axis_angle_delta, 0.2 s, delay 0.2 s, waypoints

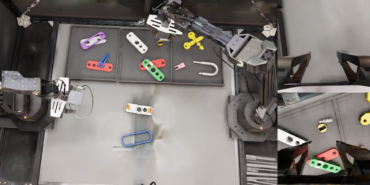R 320 -73 95, 2 1 -100, -28 -96 -2, 48. L 12 274 100, -4 -34 -94, -99 13 0, 51. Camera -164 10 1061, 23 1 -97, 5 -100 0

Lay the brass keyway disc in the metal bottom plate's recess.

right position: 0.8 0.4 -2.1; rotation: -0.01 0.53 -0.85 1.8; gripper: 4.9
left position: 0.0 -0.1 0.1; rotation: 0.00 0.11 0.99 0.3; gripper: 5.2
